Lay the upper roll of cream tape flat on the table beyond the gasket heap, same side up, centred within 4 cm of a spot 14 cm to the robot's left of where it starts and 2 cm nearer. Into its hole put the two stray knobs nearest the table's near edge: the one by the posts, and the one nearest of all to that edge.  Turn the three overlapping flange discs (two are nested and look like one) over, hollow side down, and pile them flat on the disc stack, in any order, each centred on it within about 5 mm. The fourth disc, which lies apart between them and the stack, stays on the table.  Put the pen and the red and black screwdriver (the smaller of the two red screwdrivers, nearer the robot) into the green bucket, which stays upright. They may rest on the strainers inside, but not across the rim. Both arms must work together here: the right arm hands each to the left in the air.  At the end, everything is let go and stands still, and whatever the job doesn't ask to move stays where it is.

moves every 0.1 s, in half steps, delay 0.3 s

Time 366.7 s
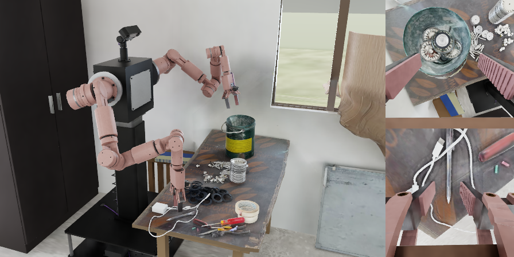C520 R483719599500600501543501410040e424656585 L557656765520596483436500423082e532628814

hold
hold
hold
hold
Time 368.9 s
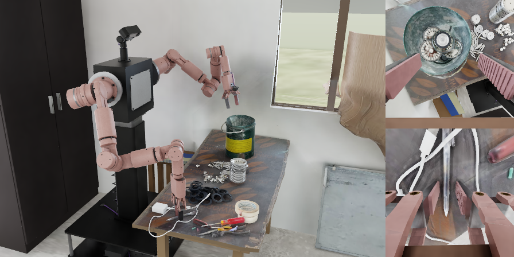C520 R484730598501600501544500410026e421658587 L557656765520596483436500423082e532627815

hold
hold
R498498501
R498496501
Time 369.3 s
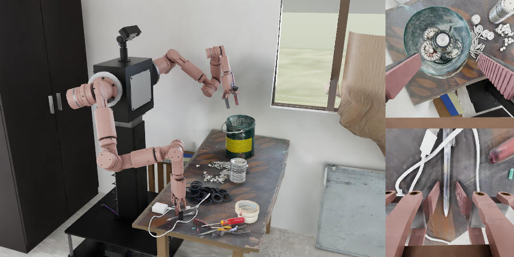C520 R484730598501600501545500411027e421658587 L557656765520596483436500423082e532627815

hold
R500498500
hold
R500498500500500500474
R500500500500500500474
R500500500500500500485
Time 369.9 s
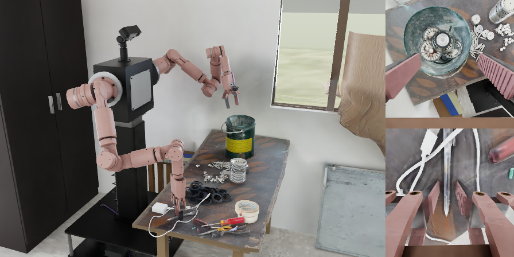C520 R484729598501600501545500410026e421658587 L557656765520596483436500423082e532627815

R500500500500500500491
R500500500500500500491
R500500500500500500491
hold
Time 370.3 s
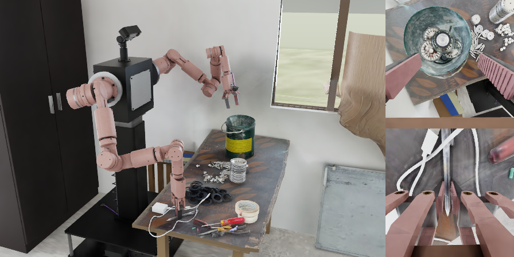C520 R484729598501600501545500410010e422658587 L557656765520596483436500423082e532627815

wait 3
R493486492494500513491 L499500496
R488470485488500526491 L497500492499500503500
R479466482486500526491 L495500485495500504500e507486521
R465470479487500524491 L492502477491502505500e507486525
R455484476494500513491 L491502474490502508495
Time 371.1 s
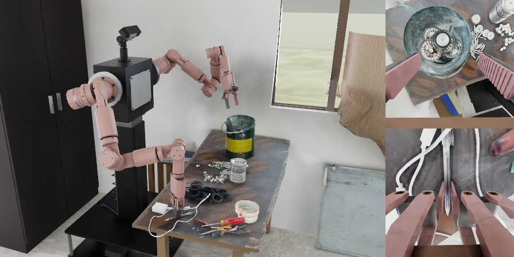C520 R481728597493600497544501410010e424657587 L557656765520597483436500423082e532627815

R451494475 L488502462489502510495
R458474479 L485502452486502514492
R474448486 L481502447484502514495
R496426499501502497491 L481502445484502514493
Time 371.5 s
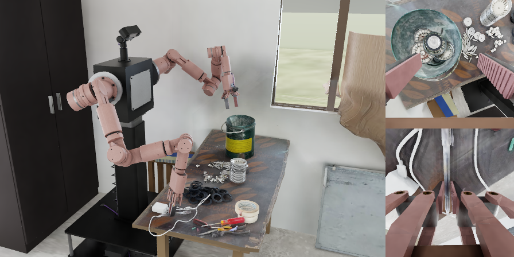C520 R473723592480598491545501411010e430653586 L554657758514596476436490424078e533626816

R506416511503504497491 L480504443484504514495
R525426540509514495491 L482502443484504514493
R536440566514524493491 L482502445482502515500
R547452589521528488491 L481502445481502513493
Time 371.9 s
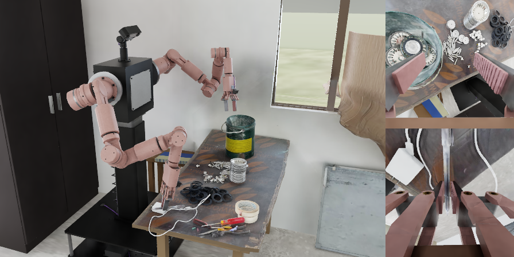C520 R469709592480598493543502410010e429651584 L551657746504593464436474427070e531629813

R551460603523534488491e532498535 L481504445484502514500
R553462606526536489491e528498537 L481504445484504514493
R552460605526534489491 L481502445484504514500
R553462606525534487491 L481502445484502514494
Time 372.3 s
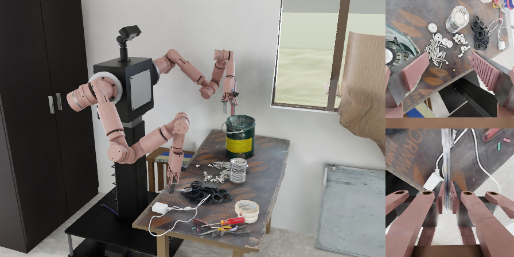C520 R476699606486599507525510404010e436650589 L547657735495588453438460432063e530632810

R553462608523534488491 L480502443482502515500
R551462607524534489491 L481504445482502515493
R553460606526536489491e507512555 L481502445484502514495
R553460606526536489491e500512555 L481502445484504514493
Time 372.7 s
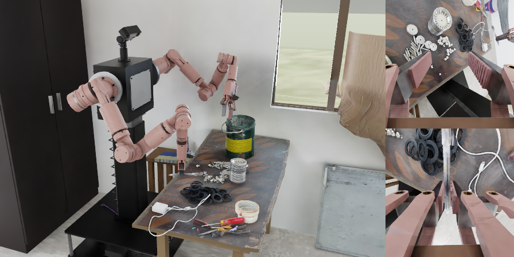C520 R489690632501596529497529404010e441651601 L543657722483579441442444441055e527635805

R550462605523534488491 L481502445484504514500
R551460607525534487491 L483502451486502514494
R549460608526534489491 L484502455485502512500
R548462606526536489491 L485502459487502511495
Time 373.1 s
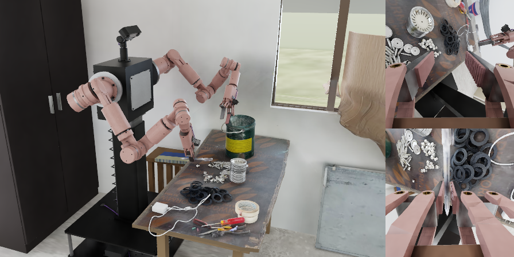C520 R500682651517589542478545413010e442653612 L539658712475571434447433449048e524638802

R551462607525536487491 L487502464489502510500
R548462604524534489491 L489500470490502508500
R543462602522532490491 L491500474492500507500
R537468585518526491491 L493502479496500506500
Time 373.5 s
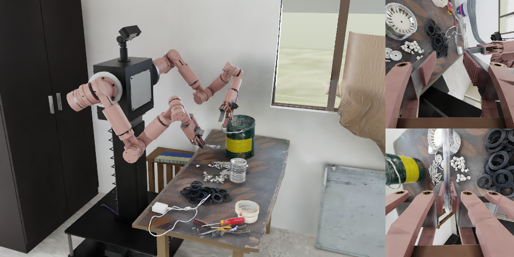C520 R513672676541576550459564435010e438657632 L536658701468560427453423458041e521641798

R529476568516520492491 L494502483495502504500
R518486545511514496491 L496500489
R508492529506508498491 L498500494
R505496513e502502493
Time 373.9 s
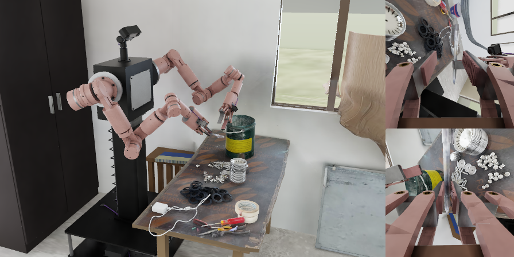C520 R522665694557565550453576455010e432657646 L534659697465555424456419462041e520642796

R499500504e505502485
R499504496
hold
hold
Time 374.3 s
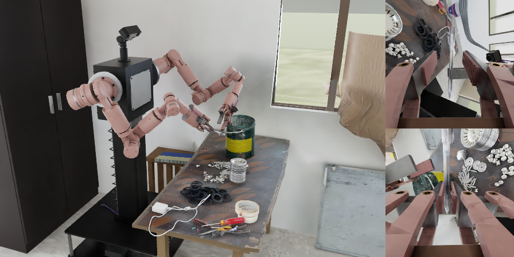C520 R523665697559564550451577459010e429657649 L534659696464554424456418462041e519642796

L493508486500500500489
L486514473498500501489
L479522465501500502488
L477528459501500502495
L482522466
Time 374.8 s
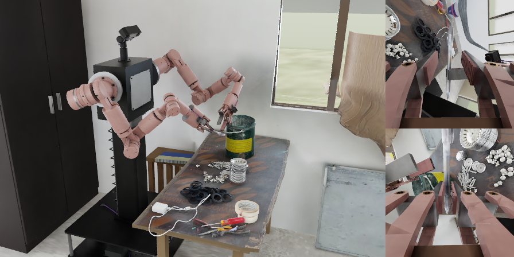C520 R523665697559564549451577459010e429657648 L533659693464553423456418463031e518642794

L488516479
L495506491500500500475
L497502499500500500475
L500500500500500500486
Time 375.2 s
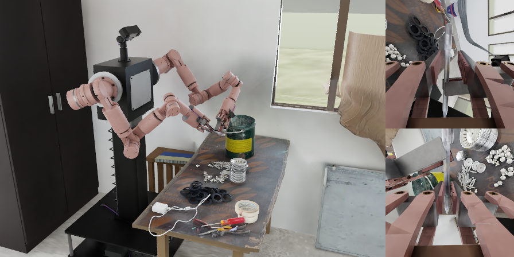C520 R523665697559564549451577459010e429657648 L529664686464553424457418463026e516643791

L500500500500500500491
L500500500500500500491
L500500500500500500491
hold
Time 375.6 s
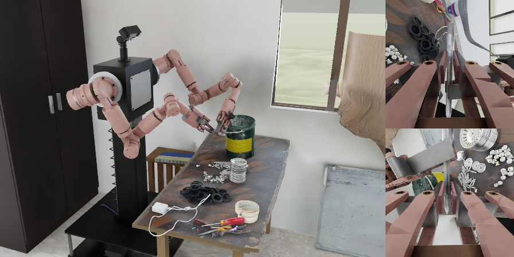C520 R523665697559564549451577459010e429657648 L530665686464554424456418463011e516644791

hold
hold
hold
R500500500500500500524
R500500500500500500524
R501500502500500500520
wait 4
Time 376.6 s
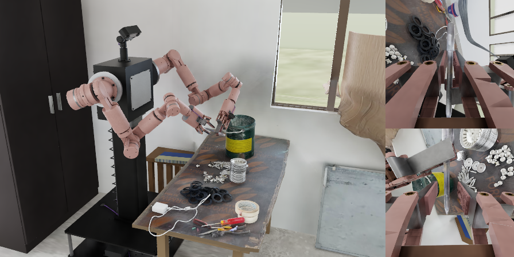C520 R523665697559564549451577459032e429657648 L530665686464554424456418463011e516644791

R490488491
R479478484
R469474462499498503500 L507490513
R463474443495498504500e524498466 L514480527
R477508417488496508500 L522474550502508493491
R490542395482494515500 L526472567502518487491
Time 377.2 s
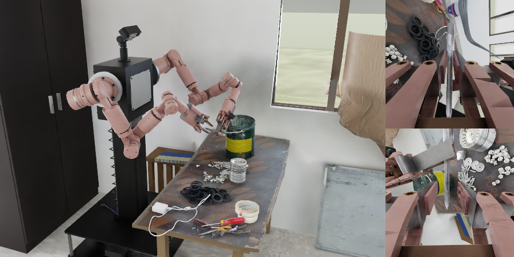C520 R518661694557565550450576458032e431657646 L529664687464554424456418463011e517643792

R493558386481496517500 L528482577503532473491
R493556390480494516500 L525492582504546464491
R492558388481494517500 L523494583504550463491
R492556388481494517500 L524494585503548461491
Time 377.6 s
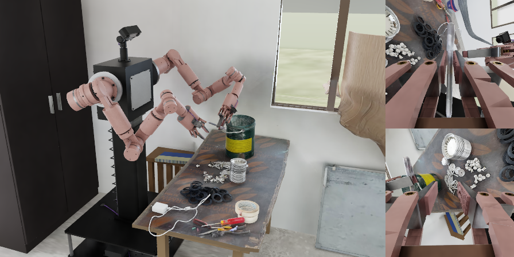C520 R514666677550574545446568449032e436657636 L533660698460558429446422468011e521638795

R492556388481494517500 L526496584505550460491
R490558389481494517500 L529496581506550462491
R489558387481492517500 L535494579506548462491
R489556387481492517500 L536496578505550460491
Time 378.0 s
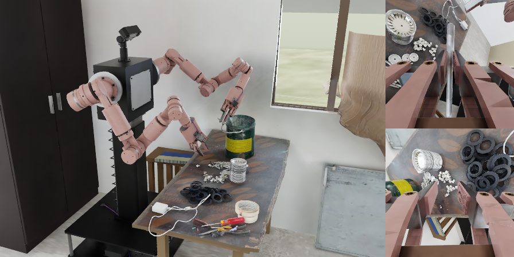C520 R512680650536587535442550436032e440656620 L538660719456574449416446496011e531624799

R490556389481494517506 L542496576505550460491
R490556389481494517506 L546496577506550462491
R490556389481494517507 L550496576506550462491
R490556389480494516500 L551496573503548461491
